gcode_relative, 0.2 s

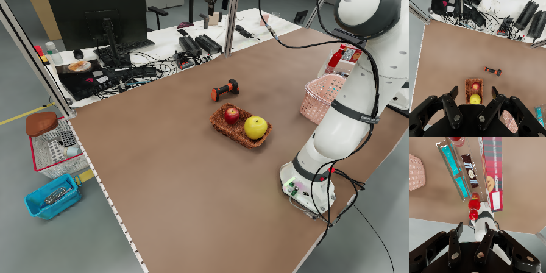R 123 -448 294, -37 -8 -92, 21 -98 0, 60. L 596 535 498, 9 0 -100, 23 -97 2, 88. Camera -45 1149 768, 47 -46 -75, -63 -77 7

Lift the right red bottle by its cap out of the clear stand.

T1 G91 G1 X0.8 Y0.8 Z-10.6 A0.0 B0.0 C0.0 S59.4
T2 G91 G1 X0.0 Y0.0 Z0.0 A0.0 B0.0 C0.0 S88.4
